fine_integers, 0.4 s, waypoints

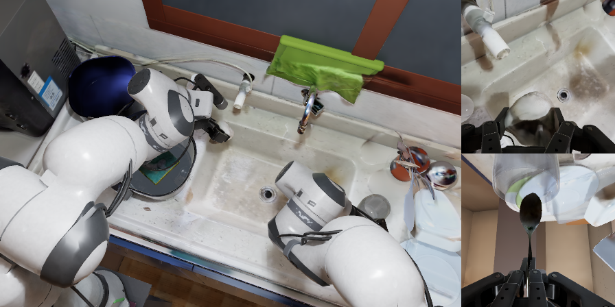R 322 -394 218, -23 -89 -38, 97 -25 0, 6. L 538 125 161, 22 -45 -87, -60 -76 24, 63. Camera 87 -59 1193, 35 12 -93, 32 -95 0
32152,-39423,21786,17116,13241,-11423,597,53831,12458,16087,25939,-8142,4953,6328

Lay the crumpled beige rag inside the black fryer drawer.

31962,-38603,14710,17036,13287,-11466,0,48123,18129,18860,26615,-7318,2568,2310
